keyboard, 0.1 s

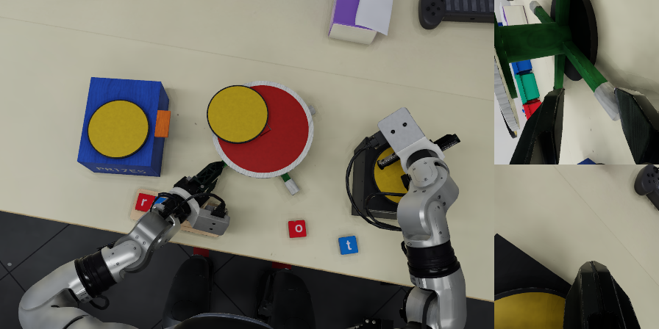R 282 734 241, 7 68 73, 76 -51 40, 0. L -58 805 182, 57 47 67, -31 88 -36, 39. Camera 846, 0 97 24, 100 0 0

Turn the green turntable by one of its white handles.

L> a2 w4
